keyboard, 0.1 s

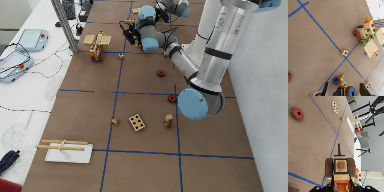R -2 803 1130, -62 52 -59, -52 -83 -19, 31. L -53 724 933, -24 84 49, -61 -52 60, 65. Camera 1007, 0 82 58, 100 0 0

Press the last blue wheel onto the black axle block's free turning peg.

R> f5 s5 k1 e5 l6 x31
